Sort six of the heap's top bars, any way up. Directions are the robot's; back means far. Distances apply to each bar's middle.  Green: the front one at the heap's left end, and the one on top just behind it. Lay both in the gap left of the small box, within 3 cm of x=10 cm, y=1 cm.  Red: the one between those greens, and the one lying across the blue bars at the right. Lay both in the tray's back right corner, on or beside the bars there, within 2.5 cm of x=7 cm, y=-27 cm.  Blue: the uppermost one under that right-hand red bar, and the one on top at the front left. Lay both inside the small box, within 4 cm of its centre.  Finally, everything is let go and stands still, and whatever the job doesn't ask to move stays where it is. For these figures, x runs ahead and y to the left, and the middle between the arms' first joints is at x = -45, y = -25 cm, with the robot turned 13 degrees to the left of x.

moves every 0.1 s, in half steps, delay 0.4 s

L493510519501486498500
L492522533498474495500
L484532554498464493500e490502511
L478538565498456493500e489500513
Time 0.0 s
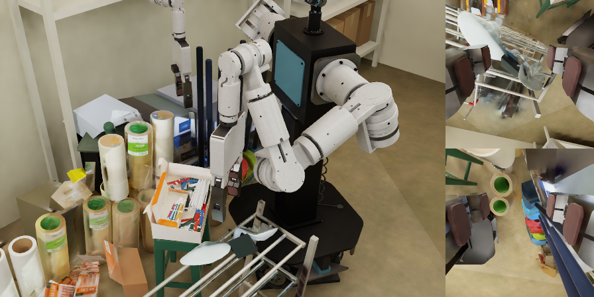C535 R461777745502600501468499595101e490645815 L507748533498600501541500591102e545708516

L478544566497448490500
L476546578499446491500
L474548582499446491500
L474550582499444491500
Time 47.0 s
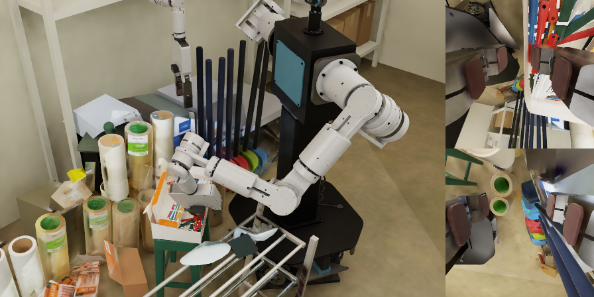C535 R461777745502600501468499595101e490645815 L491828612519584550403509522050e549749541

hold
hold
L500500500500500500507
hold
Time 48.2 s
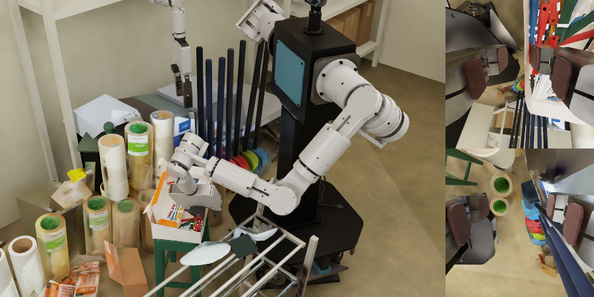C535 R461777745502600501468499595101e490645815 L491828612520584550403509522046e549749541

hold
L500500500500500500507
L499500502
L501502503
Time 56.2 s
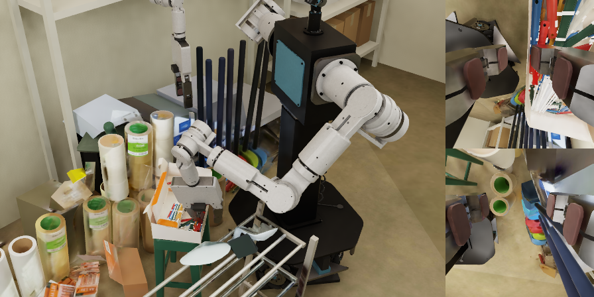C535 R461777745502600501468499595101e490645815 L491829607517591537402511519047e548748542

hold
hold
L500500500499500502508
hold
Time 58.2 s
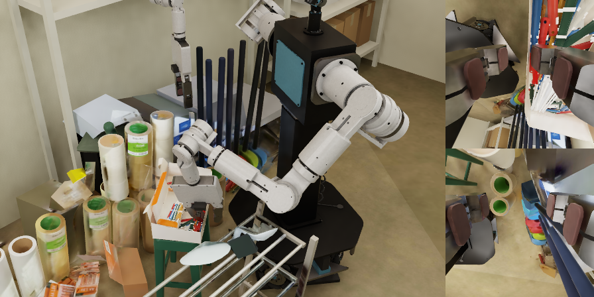C535 R461777745502600501468499595101e490645815 L492829608517592536402511519046e548749542

L500500506
L500500500
L500500500500500500506
hold
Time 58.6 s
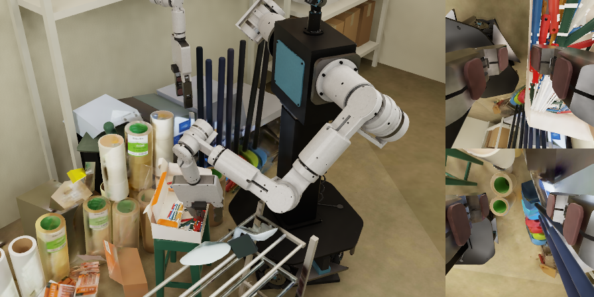C535 R461777745502600501468499595101e490645815 L492829609517592536402511518046e548749543

hold
hold
L500500500500500500508
hold
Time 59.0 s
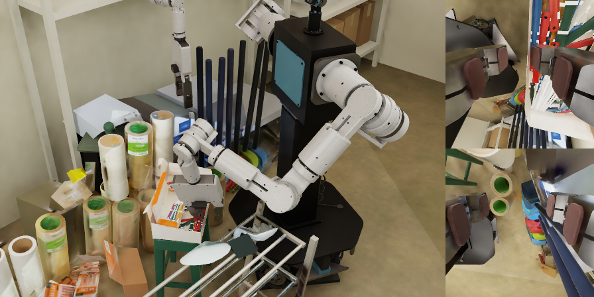C535 R461777745502600501468499595101e490645815 L492829610517592536402510519047e548749543

hold
hold
L500500500500500500508
hold
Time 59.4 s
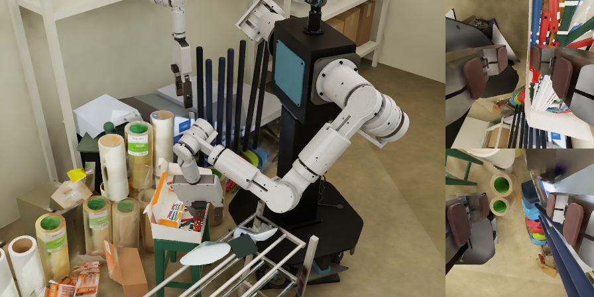C535 R461777745502600501468499595101e490645815 L492829610517592536402510519048e548749543

hold
hold
L500500500500500500507
hold
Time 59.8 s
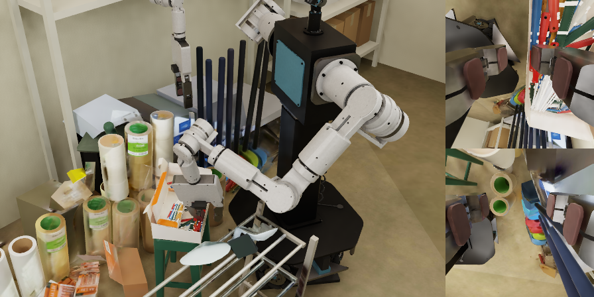C535 R461777745502600501468499595101e490645815 L492829610517592536402510519048e548749543

hold
hold
L499500502500500500506
hold
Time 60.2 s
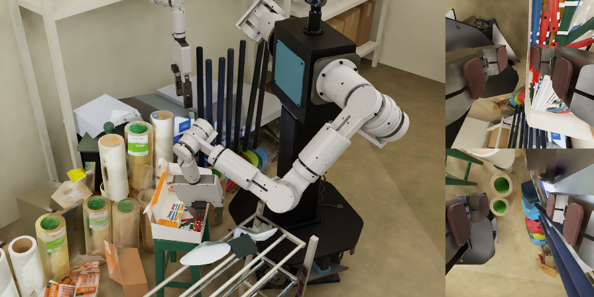C535 R461777745502600501468499595101e490645815 L492829610517592536402510519049e548749543

hold
hold
L500500500500500500506
L500500500500500500505
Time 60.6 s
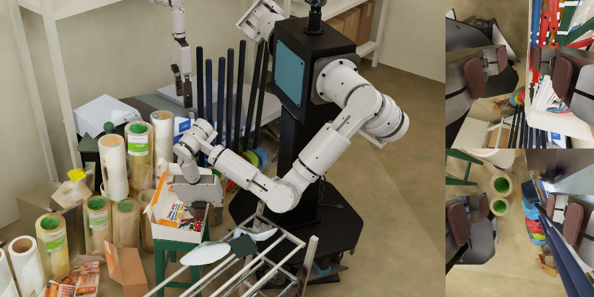C535 R461777745502600501468499595101e490645815 L492829610517592536402510518049e548749543

hold
hold
L500500500500500500506
hold
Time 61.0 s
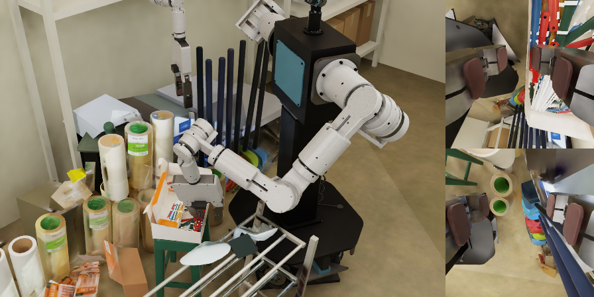C535 R461777745502600501468499595101e490645815 L492829610517592536402510518049e548749543

hold
hold
L500500500500500500507
hold
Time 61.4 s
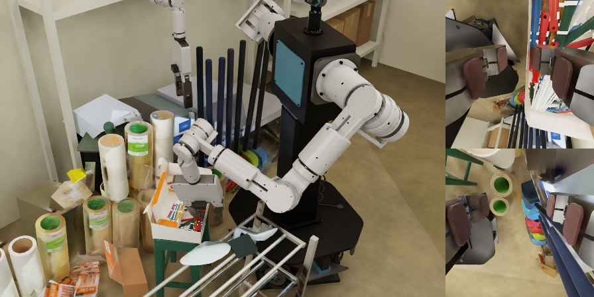C535 R461777745502600501468499595101e490645815 L492829610517592536402510518049e548749543

hold
hold
L500500500500500500508
hold
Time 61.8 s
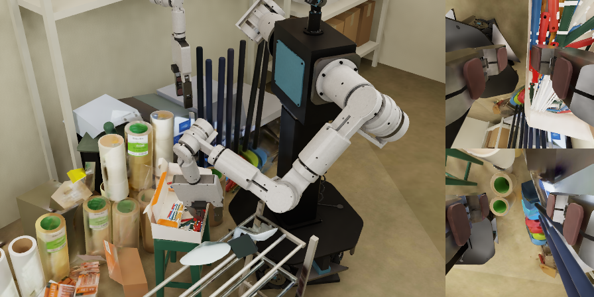C535 R461777745502600501468499595101e490645815 L492829610517592536402510518048e548749543

hold
hold
L500500500500500500508
hold
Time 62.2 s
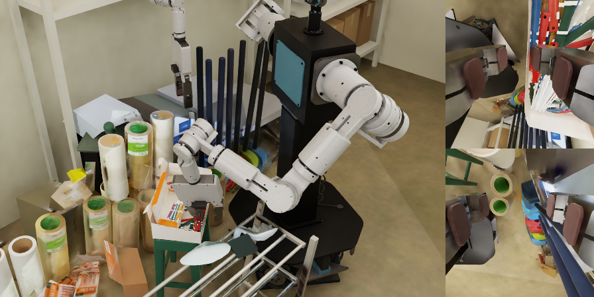C535 R461777745502600501468499595101e490645815 L492829610517592536402510518048e548749543

hold
hold
L500500500500500500507
hold
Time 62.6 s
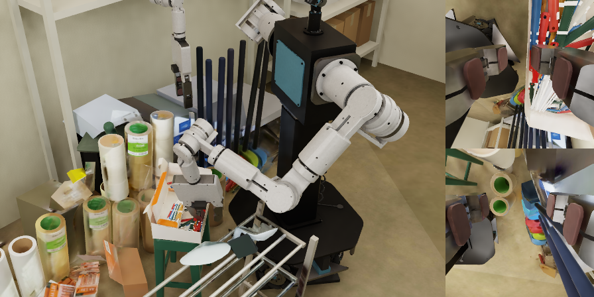C535 R461777745502600501468499595101e490645815 L492829610517592536402510518047e548749543

hold
hold
L499500502500500500509
hold
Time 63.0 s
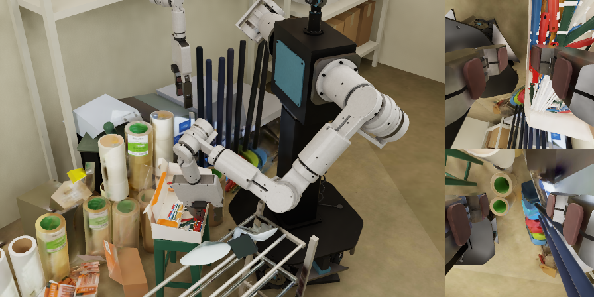C535 R461777745502600501468499595101e490645815 L492829610517592536402510518047e548749543

hold
hold
L499498502500500500507
L501498504
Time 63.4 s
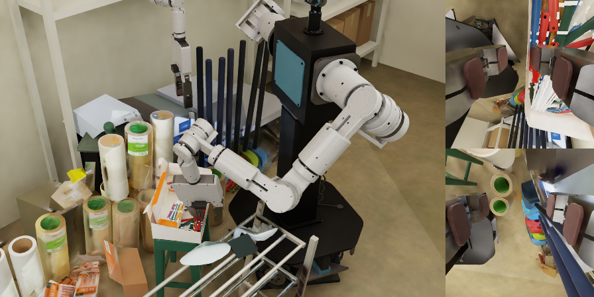C535 R461777745502600501468499595101e490645815 L492829610517592536402510519047e548749543

L501500504
L499500504
L499500504500500500506
L500500506
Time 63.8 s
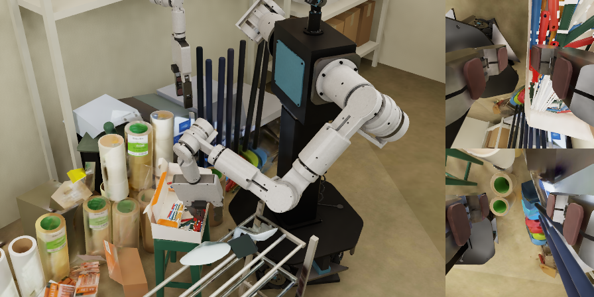C535 R461777745502600501468499595101e490645815 L492829610517592536402510519047e548749543

L501500504
L499498504500500500506
L501500504500500500505
L501500504
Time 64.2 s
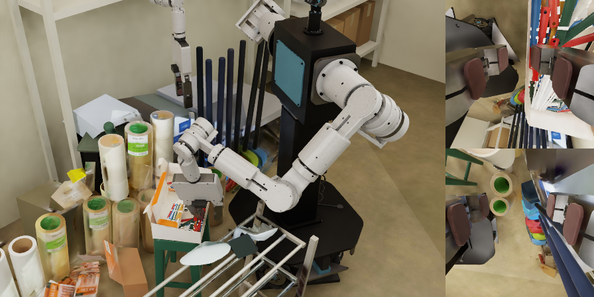C535 R461777745502600501468499595101e490645815 L492829611517592536402510519045e547749544

L501500504
L501500504500500500507
L501500504
L501500504
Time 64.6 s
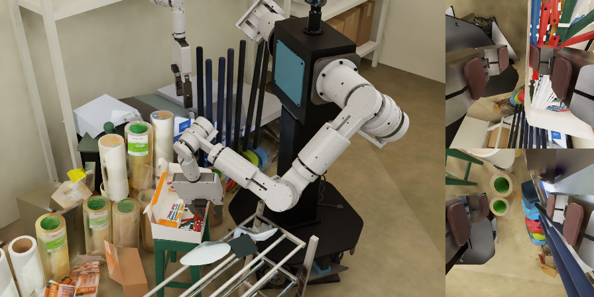C535 R461777745502600501468499595101e490645815 L492829612517592536402511519044e547749544

L501500504
L501502504500500500509
L501502504
L501502504
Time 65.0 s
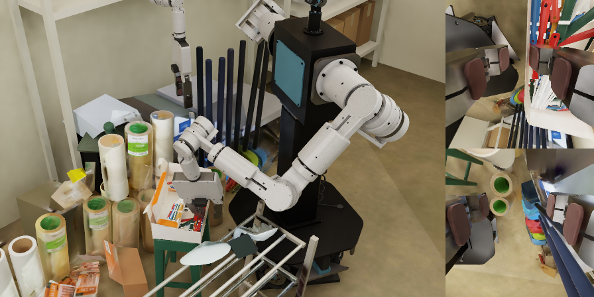C535 R461777745502600501468499595101e490645815 L492829613517592536402511519043e547749545

L501504503
L499502502500500500507
L499504502
L500504500
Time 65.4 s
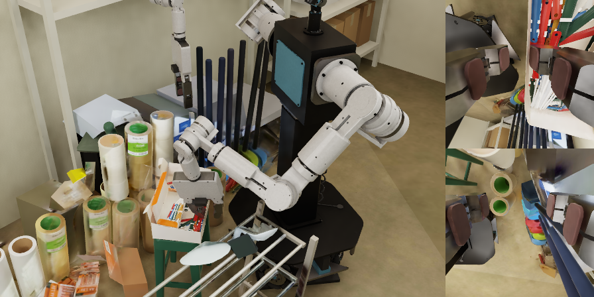C535 R461777745502600501468499595101e490645815 L492829614517592536402511519044e547749545

L500504500
L500506500500500500505
L501506498
L501504498
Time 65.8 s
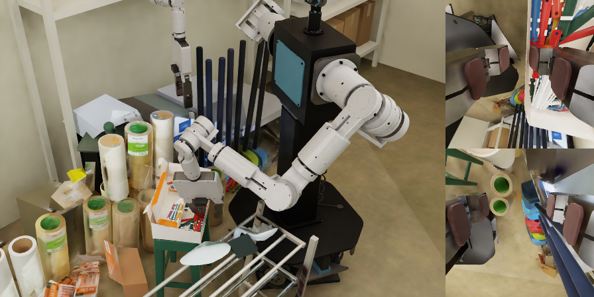C535 R461777745502600501468499595101e490645815 L492829614517592536402511519044e547750546

L502506501
L502506501
L504508495
L500500500
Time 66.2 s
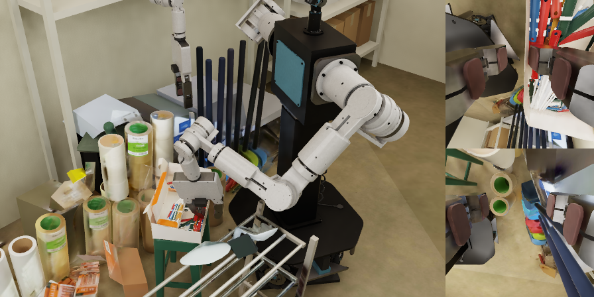C535 R461777745502600501468499595101e490645815 L492830615517592536402510518047e547750546

L500500500500500500500
L497492501
L499496502
hold
hold
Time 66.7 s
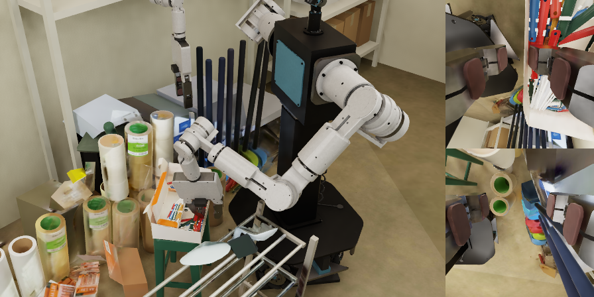C535 R461777745502600501468499595101e490645815 L492830615517592537402510518046e547750546

hold
L501498498
L501498496
L499500496
L499500496
L499500496
L499500496
L499500496
L499500496
L500502494
L500502494
L499500496
L498500495
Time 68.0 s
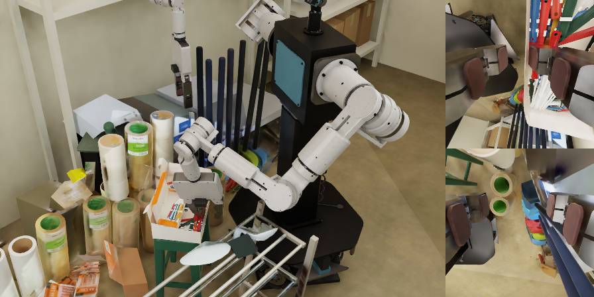C535 R461777745502600501468499595101e490645815 L492830614517591537402510519047e547750545

L498500493
L500500494
hold
hold
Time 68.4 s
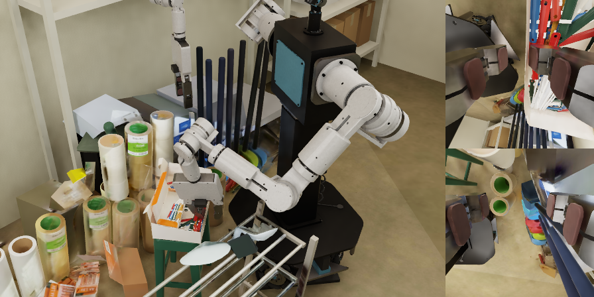C535 R461777745502600501468499595101e490645815 L492830613517591537402510519047e548750545

hold
hold
hold
L497500501
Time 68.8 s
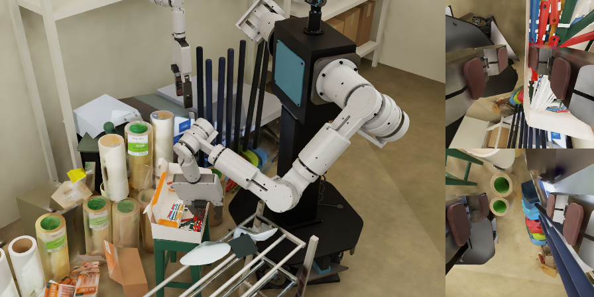C535 R461777745502600501468499595101e490645815 L491830612516592537402510519047e548750544

L496500501
L496500501
L496500501
L496500501
L496500501
hold
L500500500
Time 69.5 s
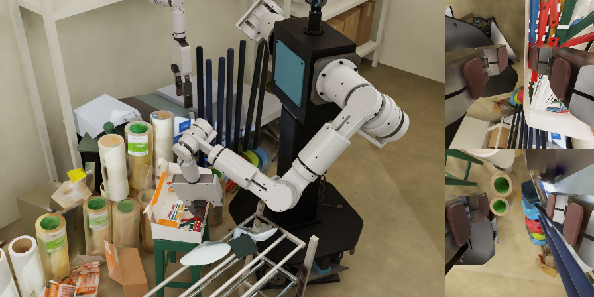C535 R461777745502600501468499595101e490645815 L491830612517591537402510519047e547749545

L503500499
L503502497
L503502497
L503500497
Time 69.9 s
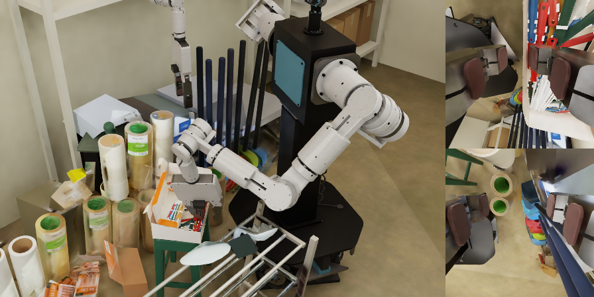C535 R461777745502600501468499595101e490645815 L491830612517592537402511519047e547749545

L503500497
L501500496
L501502496
L499500496
L500500494
L499500496
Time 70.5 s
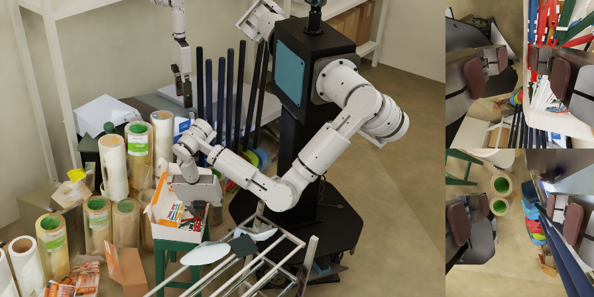C535 R461777745502600501468499595101e490645815 L491830611517591537402510519047e547749544

L499500496
L500500494
L499500496
L501500498
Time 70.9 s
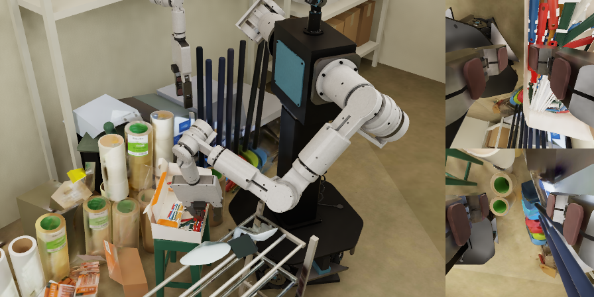C535 R461777745502600501468499595101e490645815 L491830611516591537402510519047e548749544

hold
hold
hold
hold
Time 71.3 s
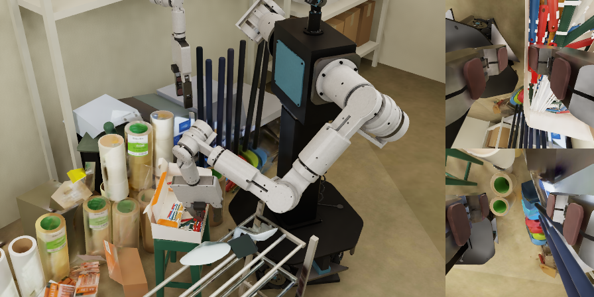C535 R461777745502600501468499595101e490645815 L491830610517591537402510519047e548749543

L497494501
L497488501
L491492473
L485496443
L485502437
L487508442
L493506468
L497500490
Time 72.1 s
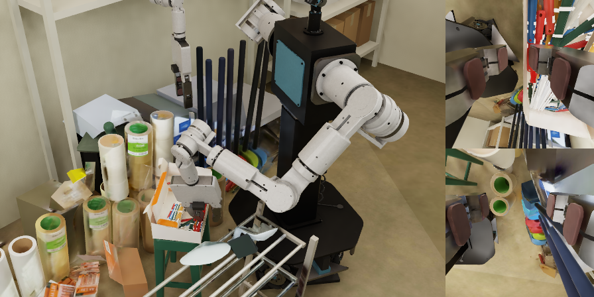C535 R461777745502600501468499595101e490645815 L490828606516591537402510519047e547748542

hold
hold
hold
L500502500
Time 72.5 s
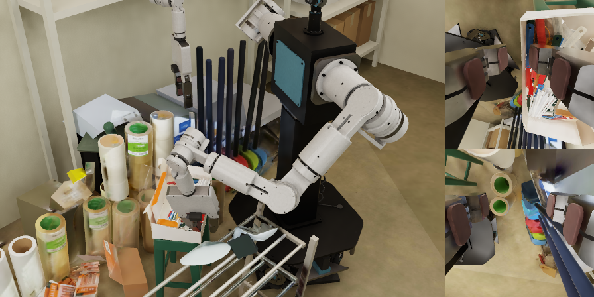C535 R461777745502600501468499595101e490645815 L488830596517592536402511518047e548746538

L500504500
L500506500
L500504500
L500504500
L500504500
L502504501
L501502503
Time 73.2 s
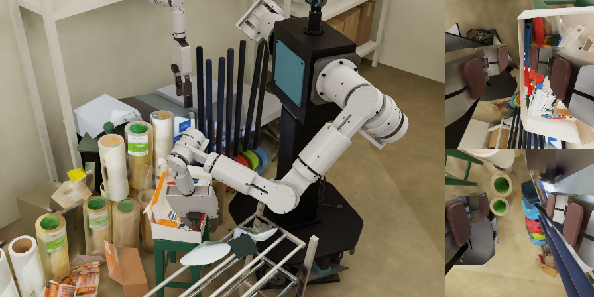C535 R461777745502600501468499595101e490645815 L488830596516592537402510519047e548746538

L501500504
L501500504
L501500504
L501500504
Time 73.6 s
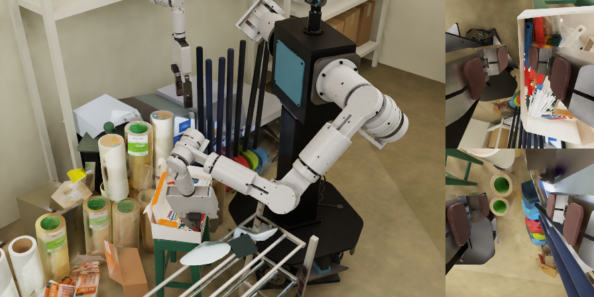C535 R461777745502600501468499595101e490645815 L488830596516592537402510519047e548746538

L500500506
L500500506
L500500500
L500500500
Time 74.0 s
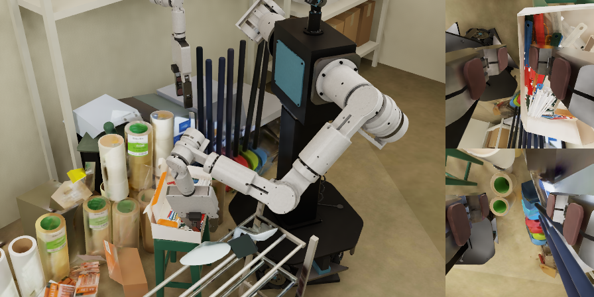C535 R461777745502600501468499595101e490645815 L488830597517592537402510518047e548746538

hold
hold
hold
L501500503
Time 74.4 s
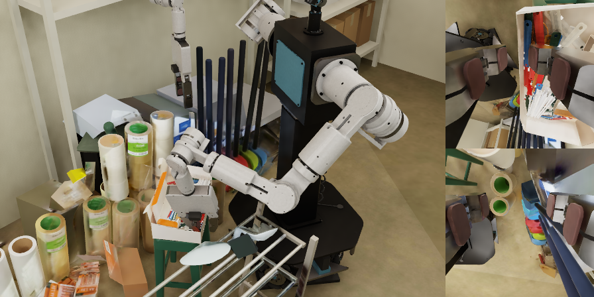C535 R461777745502600501468499595101e490645815 L488830597516592536402510518047e547746539

L501500504
L501500504
L501500504
L501500504
L502500507
L500500500
L500500500
hold
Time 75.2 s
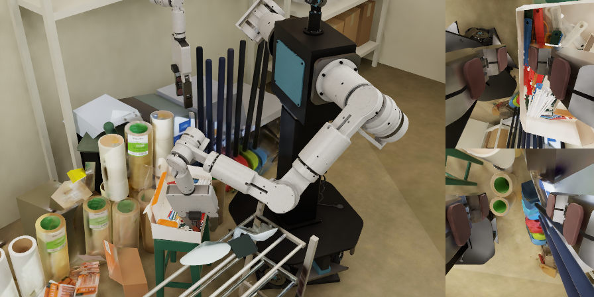C535 R461777745502600501468499595101e490645815 L488830598516592536402511518046e547746539

hold
hold
hold
L498494499
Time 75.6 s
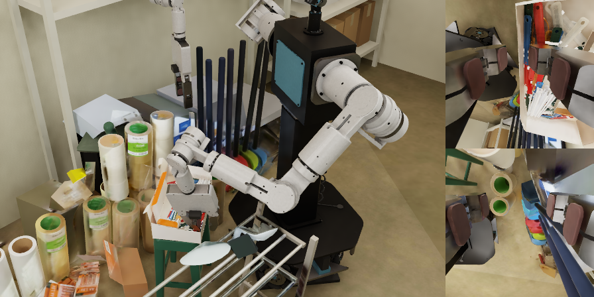C535 R461777745502600501468499595101e490645815 L488830599516592536402510518047e547746539

L497488497
L500484511
L504484525
L513492547
L519500564
L516504550
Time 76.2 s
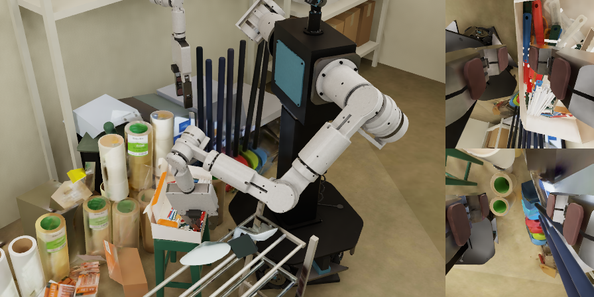C535 R461777745502600501468499595101e490645815 L487829599516592537402510518047e547746540

L511504529
L504504512
hold
hold
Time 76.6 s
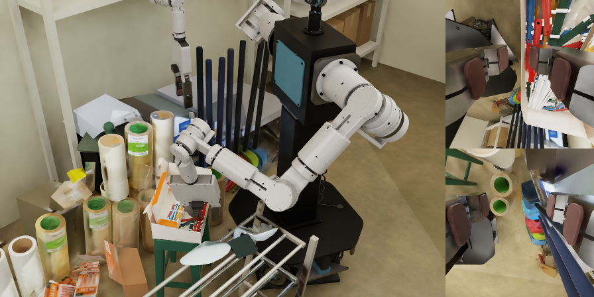C535 R461777745502600501468499595101e490645815 L490827609516592537402510518047e547748543

hold
L501500498
L501502496
L501504496
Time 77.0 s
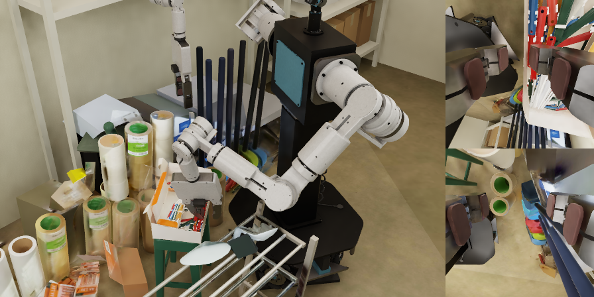C535 R461777745502600501468499595101e490645815 L491828612517591537402510518047e547749544

L503504499
L503504499
L501504498
L499504497
L501504496
L501504496
hold
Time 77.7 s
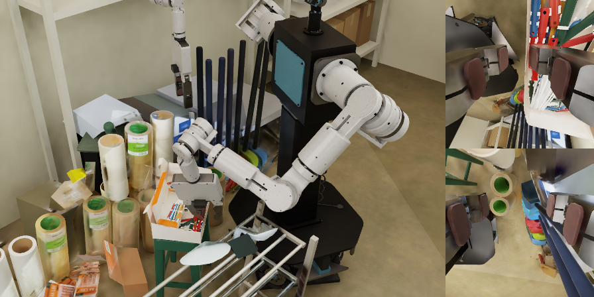C535 R461777745502600501468499595101e490645815 L491829611517591537402511518047e547749544

L499500497
L499500496
L500500494
L500500494
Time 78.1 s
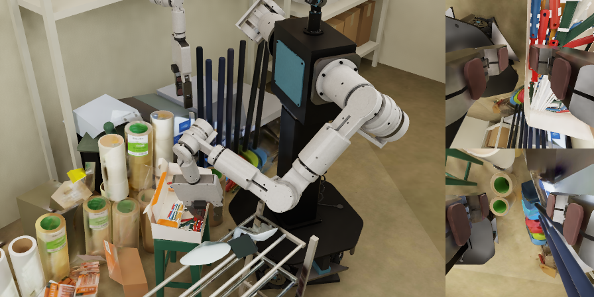C535 R461777745502600501468499595101e490645815 L492829611517591537402510518047e548749544

L498500495
L498500495
L499500496
L500500494
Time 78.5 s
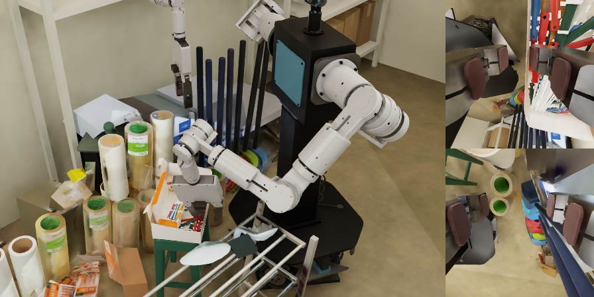C535 R461777745502600501468499595101e490645815 L492830610517592537402510519047e548749543

L500500494
L499500496
L499500496
L499500496
